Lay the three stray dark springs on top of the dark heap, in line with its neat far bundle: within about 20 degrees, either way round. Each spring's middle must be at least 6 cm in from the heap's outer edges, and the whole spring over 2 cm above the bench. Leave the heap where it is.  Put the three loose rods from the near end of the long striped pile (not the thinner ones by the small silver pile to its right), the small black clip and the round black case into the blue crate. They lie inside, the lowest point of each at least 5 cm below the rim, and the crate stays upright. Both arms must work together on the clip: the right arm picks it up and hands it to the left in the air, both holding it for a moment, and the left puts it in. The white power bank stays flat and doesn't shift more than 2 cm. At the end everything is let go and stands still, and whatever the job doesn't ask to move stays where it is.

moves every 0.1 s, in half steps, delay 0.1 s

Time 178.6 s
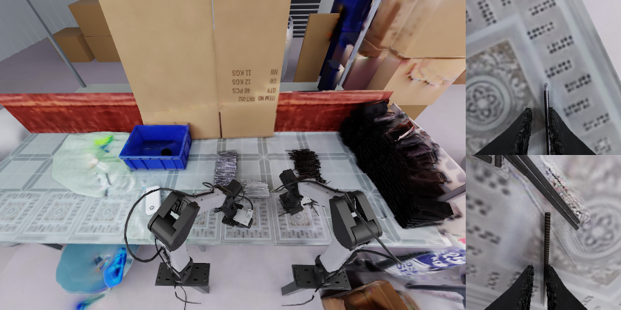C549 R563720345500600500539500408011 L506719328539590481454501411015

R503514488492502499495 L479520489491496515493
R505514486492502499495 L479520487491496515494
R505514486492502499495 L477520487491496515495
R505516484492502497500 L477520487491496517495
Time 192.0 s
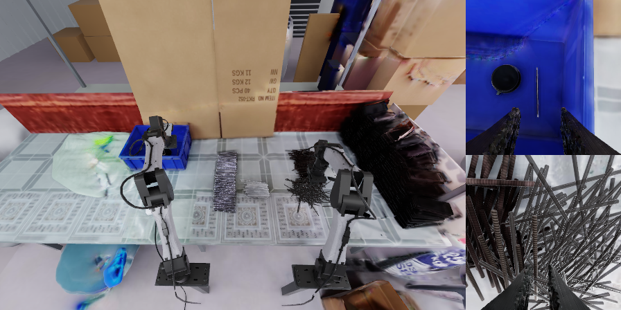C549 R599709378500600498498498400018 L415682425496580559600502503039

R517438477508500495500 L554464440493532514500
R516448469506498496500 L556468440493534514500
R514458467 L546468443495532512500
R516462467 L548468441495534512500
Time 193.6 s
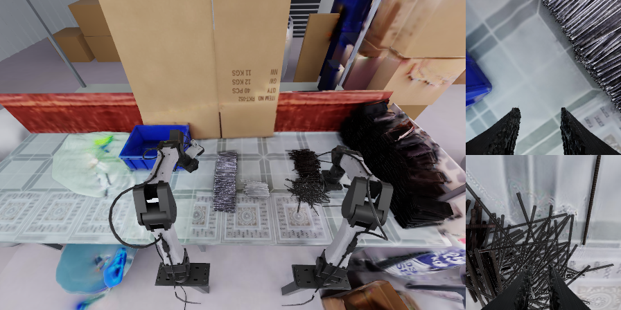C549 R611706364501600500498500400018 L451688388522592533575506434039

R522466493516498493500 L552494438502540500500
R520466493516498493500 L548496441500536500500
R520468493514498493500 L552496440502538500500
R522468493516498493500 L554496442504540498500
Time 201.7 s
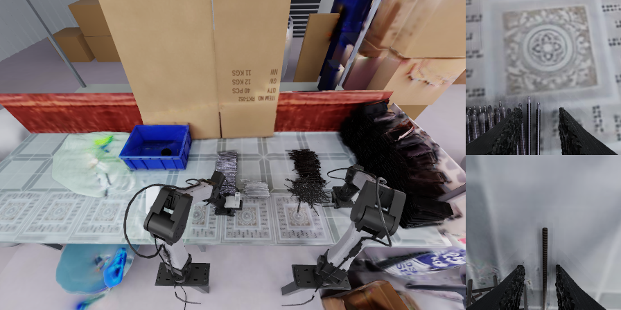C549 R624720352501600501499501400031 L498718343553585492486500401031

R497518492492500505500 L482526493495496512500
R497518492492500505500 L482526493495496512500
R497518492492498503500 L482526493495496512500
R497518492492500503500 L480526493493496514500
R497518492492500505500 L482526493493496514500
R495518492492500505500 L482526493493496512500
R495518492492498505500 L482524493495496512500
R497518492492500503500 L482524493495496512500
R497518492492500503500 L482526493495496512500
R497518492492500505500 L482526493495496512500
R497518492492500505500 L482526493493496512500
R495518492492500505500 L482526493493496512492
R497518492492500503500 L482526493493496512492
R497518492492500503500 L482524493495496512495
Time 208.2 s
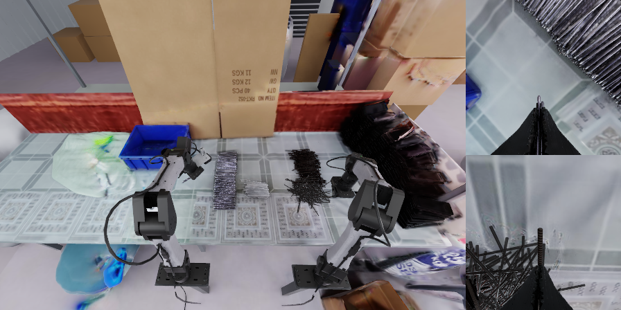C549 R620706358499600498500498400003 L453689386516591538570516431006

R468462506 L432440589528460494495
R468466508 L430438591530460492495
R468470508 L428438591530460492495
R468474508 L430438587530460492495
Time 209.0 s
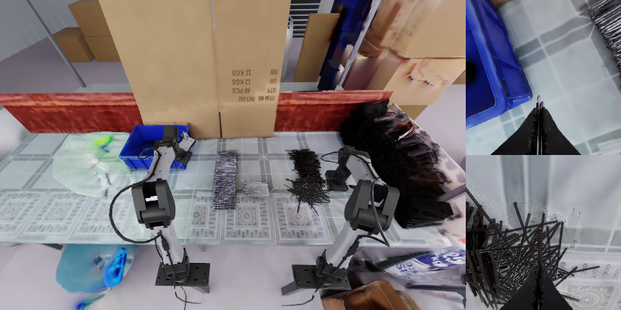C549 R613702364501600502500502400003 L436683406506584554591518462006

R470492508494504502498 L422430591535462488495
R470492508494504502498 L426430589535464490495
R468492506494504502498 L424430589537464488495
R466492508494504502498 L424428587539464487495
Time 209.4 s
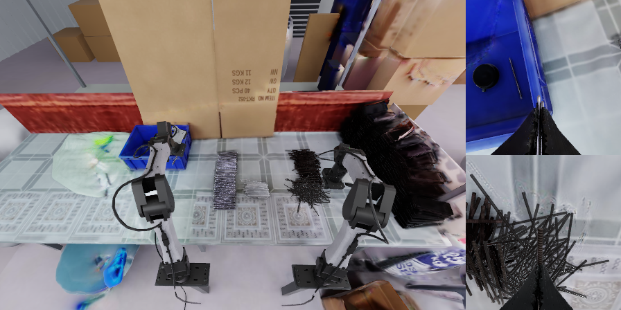C549 R610702366500600502500502400003 L427680416501579561596515478006

R468492508494504500498 L423428585539464487495
R468494508492504501498 L420426587539464485495
R468494508492504501498 L418426588541464485495
R470494506492504501498 L419426585541466485495
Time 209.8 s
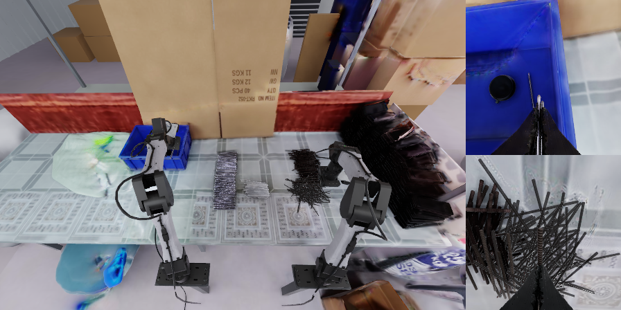C549 R606702370500600502500502400003 L418677427497572569599509494006

R470498504492504501498 L423450581535470488495
R472500504492504501498 L425468579531474488495
R472502504494504500498 L431482573527476490495
R476506502494504500498 L444506556518482493495
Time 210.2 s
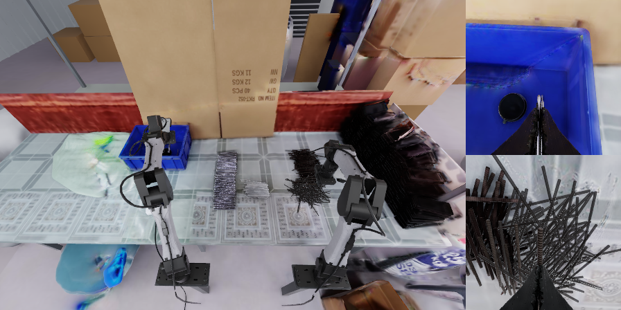C549 R604702372500600502500502400003 L410679436494568573600503506006

R478510501494504500498 L457520541512486497495
R480514505494504500498 L468528534508490499495
R482512505 L472508528510492501495
R484512507 L474510530508494501495
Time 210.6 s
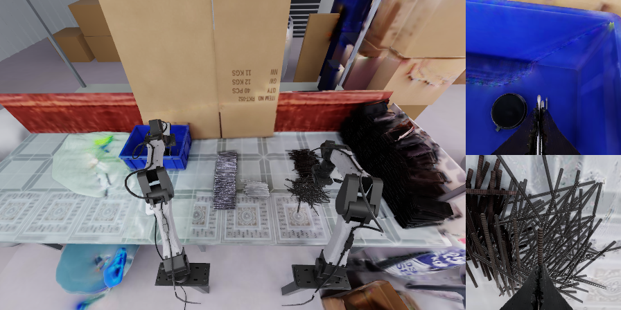C549 R601705372500600499499499400003 L407691440494571570600499510006

R487512509 L474514530508494503495
R489516509 L474524530506494504495
R490516507 L475522522504494504495
R490520501 L477518522504494504495
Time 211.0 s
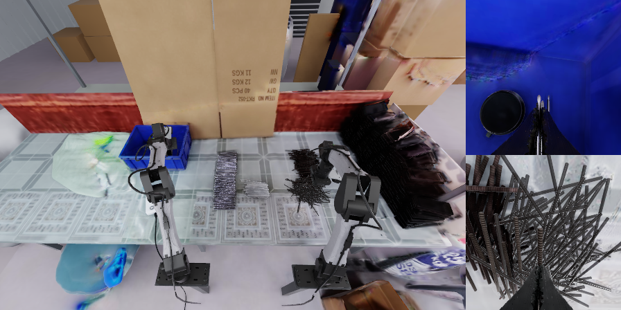C549 R601706374500600500499500400003 L407701441494574567599499510006

R490522497 L477506522506496504495
R490524495 L477498522506496504495
R490522495 L477498518506496504495
R488518495 L481498515504496504495
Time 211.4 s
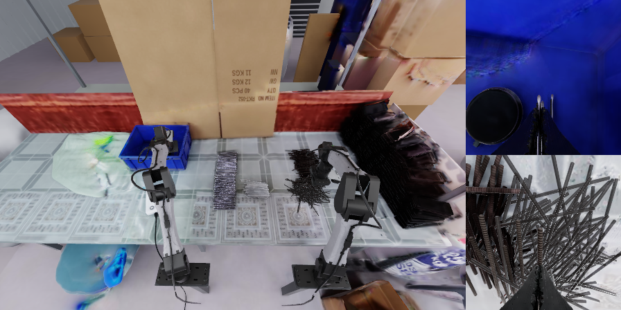C549 R601708374500600501499501400003 L406708443494576565599499511006

R488516495 L481496511504496504495
R488516495 L481492513506496504495
R489516493 L479490513506496504495
R489516493 L479488513506496504495
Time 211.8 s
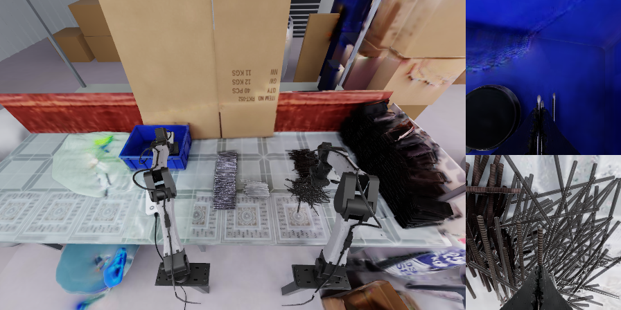C549 R601709374500600501499501400003 L406712443494578563599499511006

R489516493 L479490513506496504495
R489514493 L481486511506496504495
R489512493 L481480513506496504495
R489510493 L479474513508496503495
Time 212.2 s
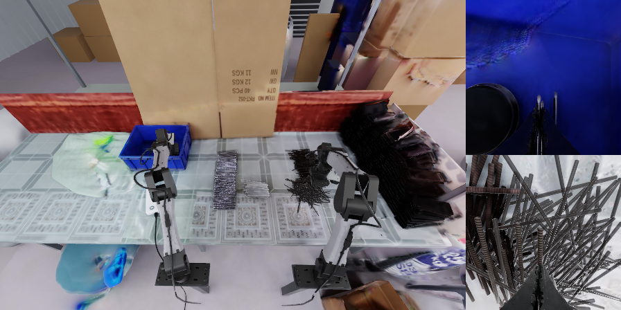C549 R601710374500600501499501400003 L406714443495579561599498511006

R489510493 L479470513510496505495
R489510493 L481474509508496503495
R489510493 L483474509508496503495
R489510493 L481474509508496503495
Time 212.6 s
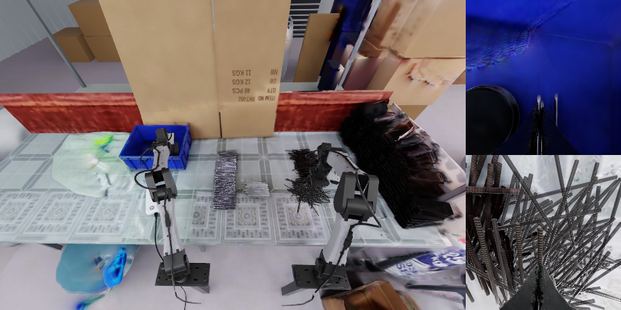C549 R600710374500600501499501400003 L406714443494579562599499511006

R491510493 L483474509508496503495
R496506494 L481474509508496503495
R498502496 L481474509508496503495
L481474509508496503495
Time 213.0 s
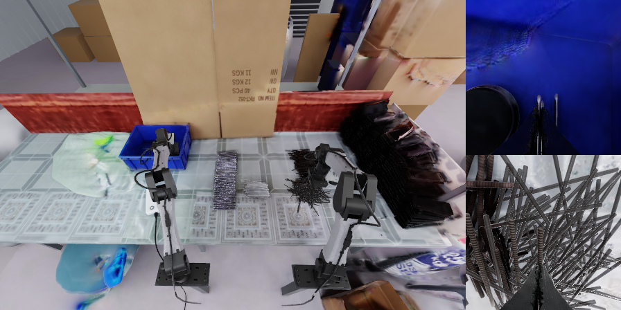C549 R599711374500600499498499400003 L406714443494579562599499511006

L483474509508496503495
L483474509508496503495
L485474511508496503495
L487474511508496503495
L487474511508498503495
L487474511508498503495
L485474511508498503495
L487474511508498503495
L487474511508496503495
L489474511508498503495
L487474511508498503495
L485474511508498503495
L487474511508498503495
L489474511508498503495
L489474511508498503495
R502500498500500500517 L487474511508498503515
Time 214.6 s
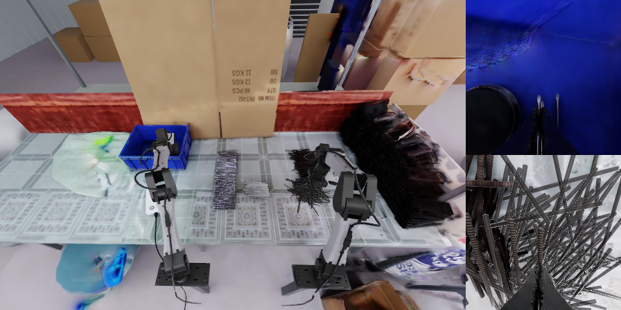C549 R599711374500600499498499400003 L405714443494579562599499511006

R502500498500500500517 L487474511508498503515
R502500498500500500513 L487474511508498503512
L487474511508498503500
L487474511508498503500
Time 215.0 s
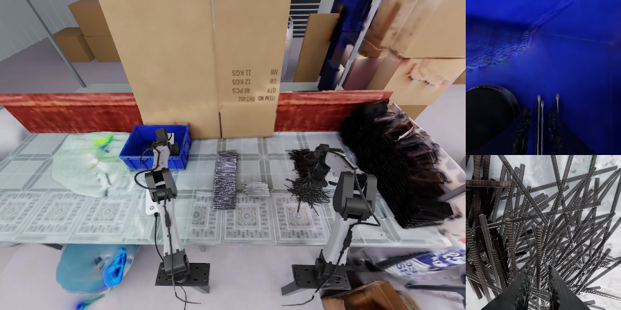C549 R599712373500600499498499400018 L405714443494578562599499511019

L489474511508498503500
R502486500500502496500 L490450501510498503500
R502476500500502494500 L491428493510498503500
R502474500500504494500 L493426490510498503500
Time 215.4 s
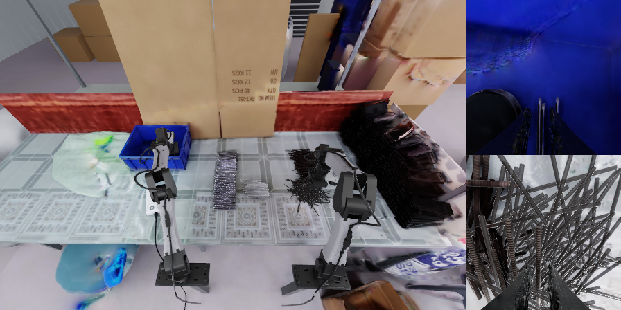C549 R599712373500600498498498400018 L405714443493578562599499511019

R504466500499504492500 L493390488514498503500
R508456503499504490500 L493364484518498503500
R510448505501504488500 L493350478518498503500
R510454503501504490500 L495378480514498503500
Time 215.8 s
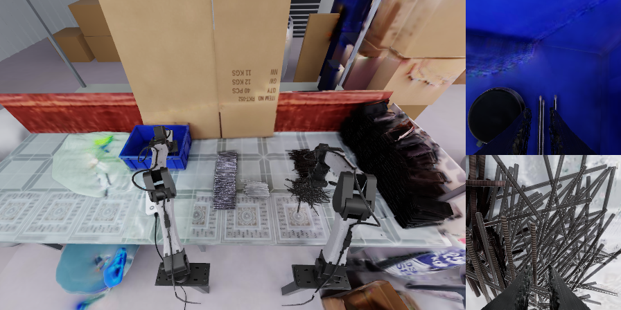C549 R599709373502600497496497400018 L405702442492575565599500512019

R514456495499506488500 L506392470510500503500
R520452493499506486500 L519408457506502502500
R524444494501508486500 L529412450502504500500
R535440490501510484500 L547410447498518502500
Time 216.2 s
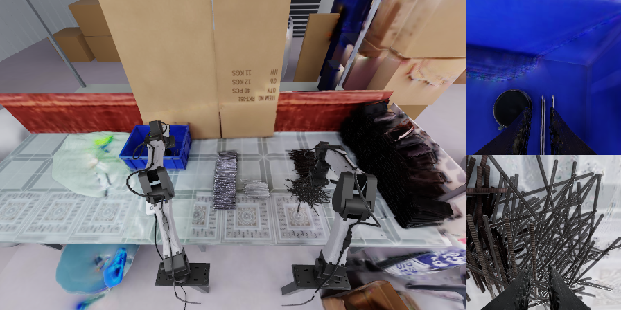C549 R600707372505600495494495400018 L406692438492574567599500512019

R545440481501514482500 L562416444492530505500
R539446483501512484500 L557442450490530503500
R549448481503514482500 L577470445484538499500
R559446478505516480500 L592484440482546497500
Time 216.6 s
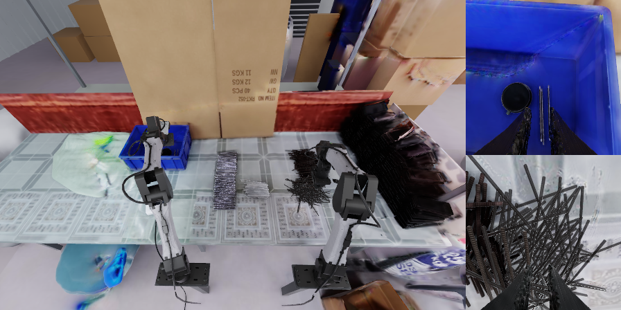C549 R603705370510599491490492401018 L409684433495576565600504503019

R551446483507512482500 L581482449486540497500
R555448478507514482500 L590472442488546497500
R556454472505514480500 L594468440488550495500
R546460475503512484500 L581470445490542495500
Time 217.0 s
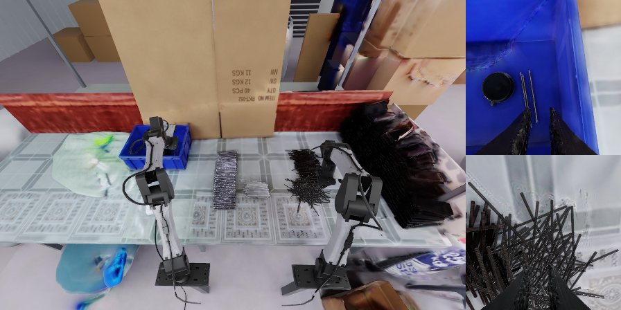C549 R609703369515599492484494401018 L417685428504581559599504488019

R552462471503514482500 L588472440489546493500
R556462468503514480500 L596472434489550493500
R548464471503512482500 L584472440493542492500
R552462473505514480500 L592468436493546490500
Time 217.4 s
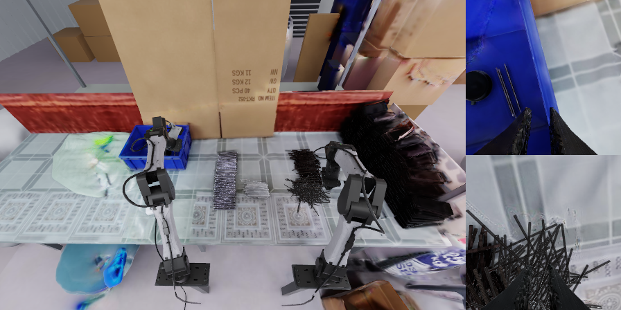C549 R614702365519598489479494403018 L426685422515584552595502470019

R556462474505514480500 L596468432493550488500
R549464479505512482500 L580468441495542488500
R555462478507514480500 L588470432495546486500
R559460476507514478500 L595468428495550484500
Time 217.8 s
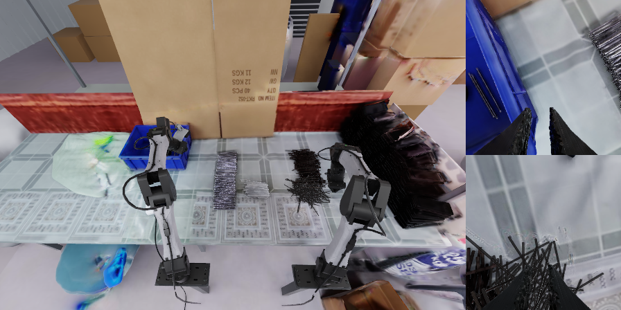C549 R621701362524596486472493404018 L435684417526585545587499451019

R549462481509512479500 L584468434495542484500
R557460480511512477500 L592464432497546482500
R561462480510514475500 L597462425499550480500
R553462486511512477500 L582464431499542482500
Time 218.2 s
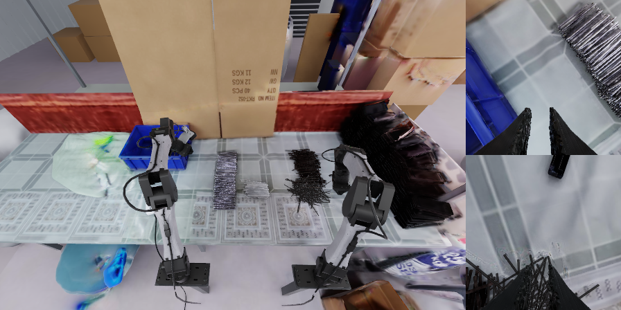C549 R626700357528594484467494406018 L445684411537585538576495436019

R557462486511512477500 L589460426501546480500
R561462484510512475500 L595458422500550476500
R553462486511512477500 L582462431501542478500
R559462484512512475500 L587462426500544476500
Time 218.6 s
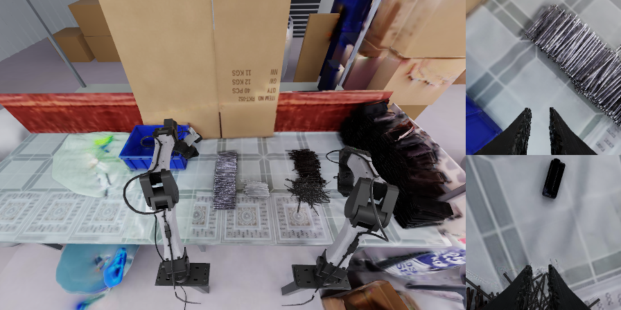C549 R632699354533593482462495408018 L454682406548582531562493422019

R561462484512514473500 L593460420502546474500
R553464486512512475500 L579460427500538476500
R559466486512512475500 L585456422504542474500
R563470484512512473500 L591454418506544470500
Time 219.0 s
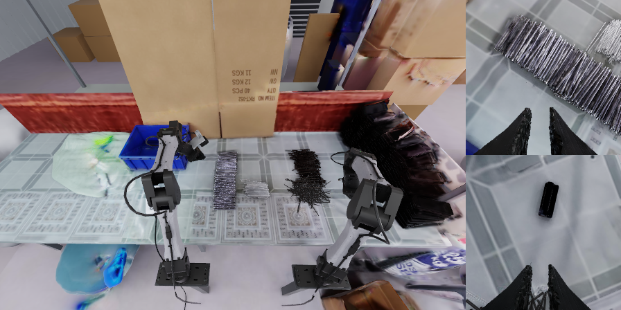C549 R637699352537591481458498409018 L462681400557579523547491412019

R553468488512510475500 L577460425504538472500
R557474486512512475500 L583456422506540470500
R559480488514512475500 L589454420508542467500
R551478491513510477500 L575456427504534470500
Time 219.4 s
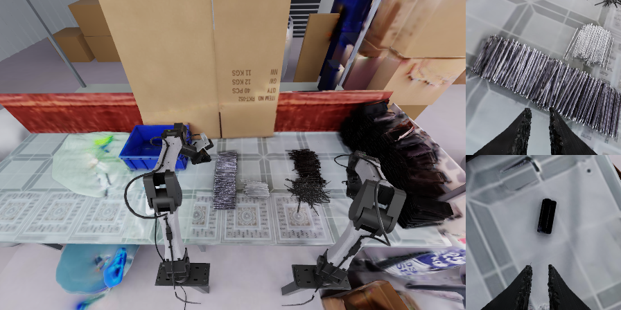C549 R642701348541589480453501412018 L472680394567573515531492405019

R551484491515512479500 L577454427506534468500
R548486497517510481500 L571452427508532467500
R546490495515510483500 L569454425506532468500
R540482499515508483500 L556454440506524472500
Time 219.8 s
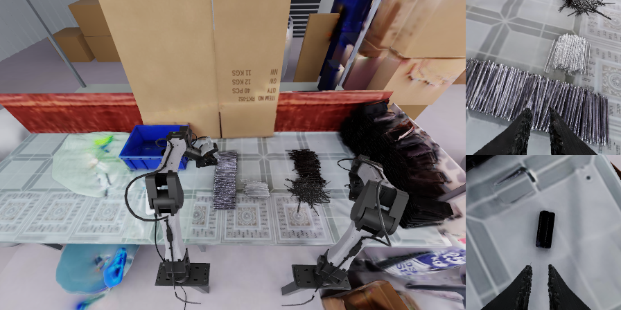C549 R646704346542588479450504414018 L479679389573567509518493402019

R534480504515508483500 L553454446506522474500
R530482504513506483500 L547458447504518474500
R530482502513508485500 L545458449504518476500
R530480502511508485500 L543458451504516476500
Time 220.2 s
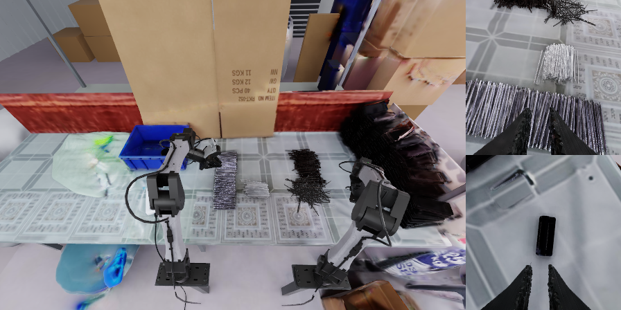C549 R648707345543588480448506415018 L485678385579562504508496400019

R530480502511508485500 L539456455505514478500
R528482502511506485500 L537458455505514478500
R526486500509506487500 L535458458505514478500
R526486500509506487500 L535460458503514478500
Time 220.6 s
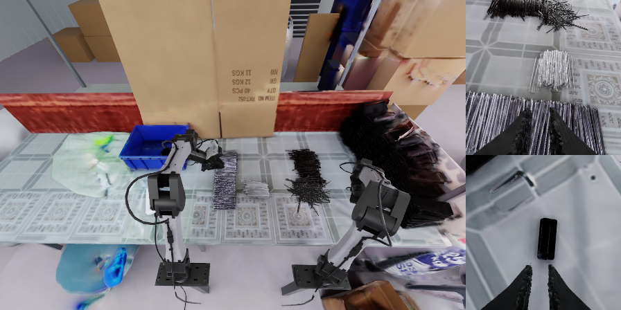C549 R649708345543588481447508416018 L488677383581559501503499400019

R526482502509506487500 L531460460501510480500
R524480502509506487500 L526462462499508482500
R522478503507506488500 L522464465499506484500
R522478503507506488500 L520464467499506484500
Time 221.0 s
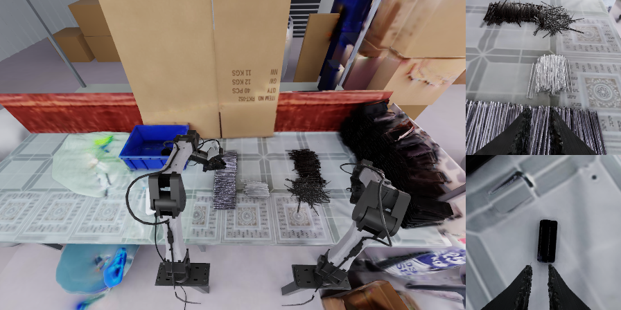C549 R649708345544588481446509416018 L489676382582557500500500400019

R522478501507504488500 L520464467499506484500
R522478501507504488500 L520464465497504484500
R522478501507504488500 L520464465497504486500
R522476503507504488500 L518464465497504486500
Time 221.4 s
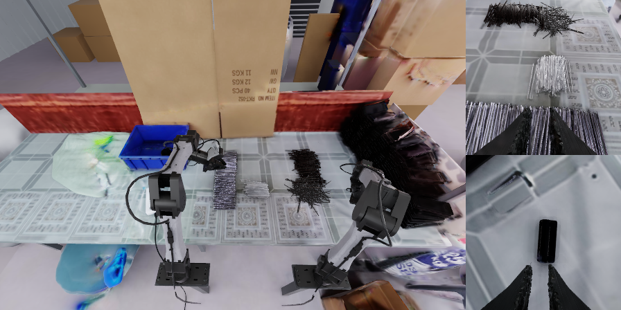C549 R649709345544588481446509417018 L489677382582557500500500400019

R522474503507504488500 L518462467497504486500
R522474503507504488500 L518464467497504486500
R522474503507504488500 L518464467497504486500
R522474503507504488500 L518464467497504486500
R522474503507504488500 L518464467495504486500
R522474503507504489500 L518466467495504486500
R520476501505504490500 L516468471495504486500
